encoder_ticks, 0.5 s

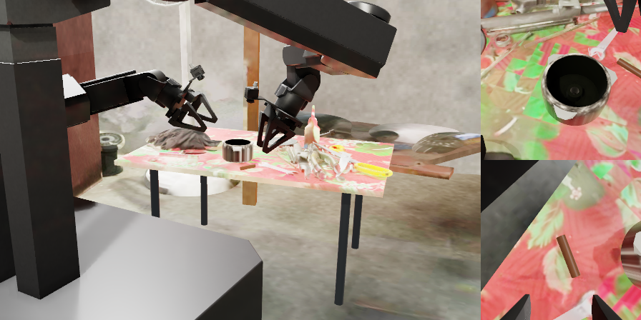R joints -65 33 79 -76 26 77 -35, 421 -154 59, -29 40 -87, 71 70 8, 40. L joints 27 -17 -26 81 37 -50 -48, 456 22 84, 25 -79 -55, -95 -30 0, 99. Camera -607 -667 361, 84 47 -28, 49 -87 1
1312,2419,2951,1179,2342,2926,1649,40,2356,1855,1752,2968,2468,1480,1505,99

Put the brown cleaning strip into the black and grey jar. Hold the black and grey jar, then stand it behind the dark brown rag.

1215,2355,3141,1209,2402,2856,1527,40,2405,1875,1716,2906,2472,1423,1510,99
